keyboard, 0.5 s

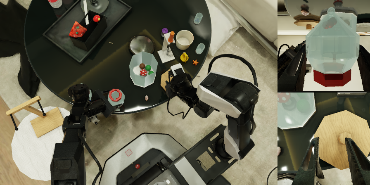R 141 910 324, -29 71 64, 93 4 37, 33. L -95 896 247, 65 58 49, -61 1 79, 66. Camera 992, 0 96 29, 100 0 0

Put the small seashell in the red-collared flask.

R> a51 f13 s33 k2 e13 l1 x2 L> x14
